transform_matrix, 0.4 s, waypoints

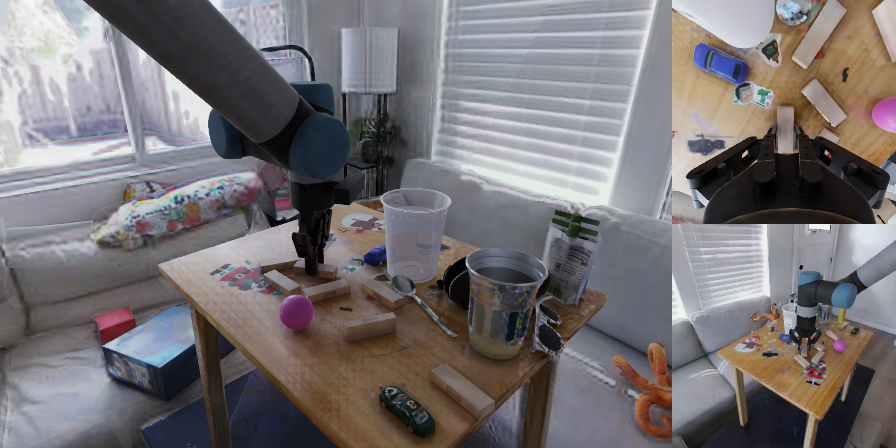R 580 63 25, -1 0 -100, -89 -45 1, 23. Camera 126 -455 388, 65 66 -39, 71 -71 -2
matrix: 0.451 -0.892 -0.010 0.580 -0.892 -0.451 0.005 0.063 -0.009 0.007 -1.000 0.025; gripper: 0.023

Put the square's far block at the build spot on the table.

matrix: 0.769 -0.639 -0.003 0.582 -0.639 -0.769 -0.002 0.063 -0.001 0.004 -1.000 0.047; gripper: 0.000
